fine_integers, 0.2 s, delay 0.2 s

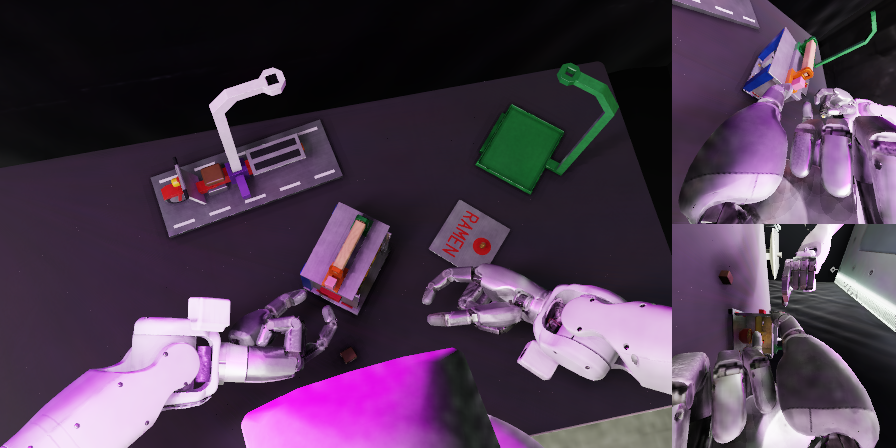R 305 -137 108, -9 97 -23, -72 10 68, 32, tips -50 -73 201, -47 -113 199, -28 -77 98, -6 -78 91, 12 -85 82. L 345 28 140, 67 -71 -21, -71 -70 11, 29, tips -47 78 196, -46 115 196, -26 79 99, -6 81 93, 13 87 83. Camera 172 34 1059, 29 -6 -96, -21 -98 0
30473,-13681,10783,-9324,19678,16170,3181,-5044,-7290,20070,-4722,-11263,19933,-2797,-7719,9812,-644,-7772,9146,1230,-8477,8183,34451,2837,13982,19548,-7123,15045,2946,-4725,7764,19604,-4638,11510,19581,-2622,7909,9906,-603,8134,9337,1278,8657,8309

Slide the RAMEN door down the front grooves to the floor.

29063,-8450,7624,-17266,17889,10788,3588,-5072,-7231,20085,-4722,-11263,19933,-2799,-7722,9809,-645,-7773,9146,1230,-8478,8182,34457,2815,14005,19545,-7132,15042,3222,-4700,7816,19588,-4609,11425,19555,-2622,7909,9905,-603,8134,9337,1278,8657,8309
